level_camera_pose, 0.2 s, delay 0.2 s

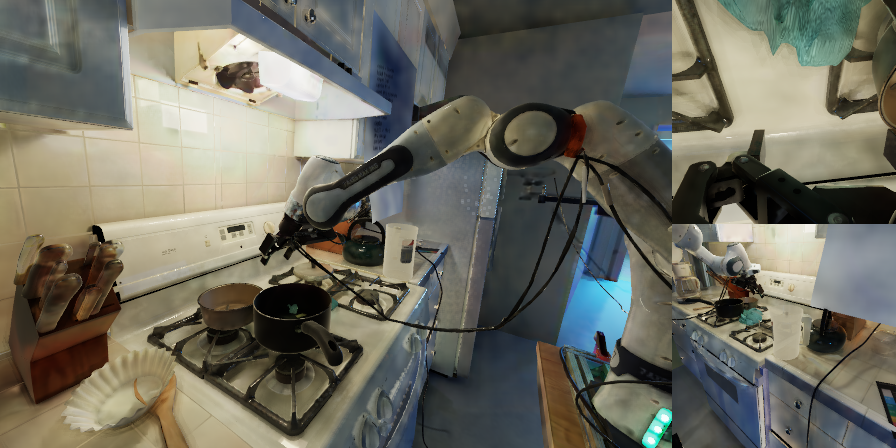R -165 282 770, -41 89 20, -56 -7 -83, 88. Camera 413, 1 20 98, 100 -6 0
R459571443459589520444493417088

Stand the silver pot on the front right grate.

R454571430454589502462483409088
